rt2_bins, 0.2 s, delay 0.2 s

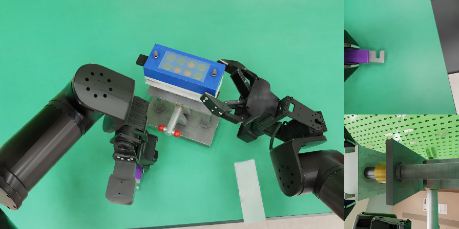R 558 -43 210, 38 86 34, -91 41 1, 75. L 458 113 20, 0 0 -100, 20 98 0, 20. Camera 150 52 831, 47 -2 -88, -5 -100 0

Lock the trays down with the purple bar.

0 126 124 127 128 128 128 75 128 128 133 128 128 128 255
